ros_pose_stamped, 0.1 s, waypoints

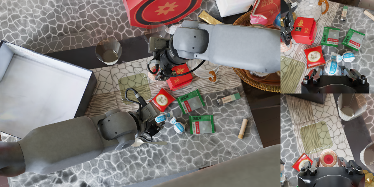R 451 -151 83, 9 25 -97, 94 -34 0, 44. L 305 -118 59, 12 -49 -87, -97 -25 0, 34. Camera 124 11 1200, 24 -8 -97, -31 -95 0
right_pose: {position: {x: 0.4510, y: -0.1511, z: 0.0834}, orientation: {x: -0.811, y: -0.571, z: -0.107, w: 0.076}}
right_gripper: {position: 0.0435}
left_pose: {position: {x: 0.3052, y: -0.1180, z: 0.0585}, orientation: {x: 0.762, y: -0.593, z: 0.203, w: 0.161}}
left_gripper: {position: 0.0340}

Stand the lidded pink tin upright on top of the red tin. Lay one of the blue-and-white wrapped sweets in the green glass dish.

right_pose: {position: {x: 0.4507, y: -0.1522, z: 0.0914}, orientation: {x: -0.813, y: -0.567, z: -0.108, w: 0.080}}
right_gripper: {position: 0.0295}
left_pose: {position: {x: 0.3027, y: -0.1171, z: 0.0574}, orientation: {x: 0.764, y: -0.593, z: 0.201, w: 0.158}}
left_gripper: {position: 0.0190}
